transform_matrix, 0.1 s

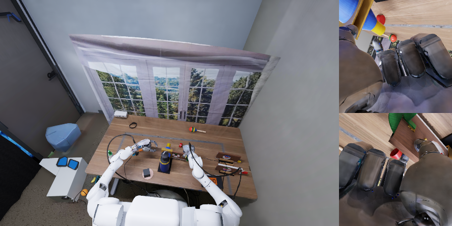R 519 -164 130, 3 3 -100, -99 17 -2, 10, tips -40 -159 223, -38 -176 223, -17 -148 123, 4 -150 118, 19 -160 112. L 552 84 147, -11 -76 -64, 99 -13 -1, 32, tips -69 139 224, -69 181 224, -34 144 124, -13 145 122, 3 152 113. Camera -98 -29 1280, 69 1 -72, 5 -100 4
right matrix: -0.166 -0.986 0.025 0.519 -0.985 0.167 0.032 -0.164 -0.035 -0.020 -0.999 0.130; gripper: 0.010; thumb: -0.040 -0.159 0.223; index: -0.038 -0.176 0.223; middle: -0.017 -0.148 0.123; ring: 0.004 -0.150 0.118; little: 0.019 -0.160 0.112
left matrix: 0.082 0.991 -0.106 0.552 0.637 -0.134 -0.759 0.084 -0.766 -0.006 -0.642 0.147; gripper: 0.032; thumb: -0.069 0.139 0.224; index: -0.069 0.181 0.224; middle: -0.034 0.144 0.124; ring: -0.013 0.145 0.122; little: 0.003 0.152 0.113

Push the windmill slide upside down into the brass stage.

right matrix: -0.166 -0.986 0.021 0.520 -0.986 0.166 0.032 -0.157 -0.035 -0.016 -0.999 0.130; gripper: 0.000; thumb: -0.040 -0.158 0.223
left matrix: 0.080 0.991 -0.105 0.552 0.637 -0.132 -0.760 0.084 -0.767 -0.006 -0.642 0.147; gripper: 0.034
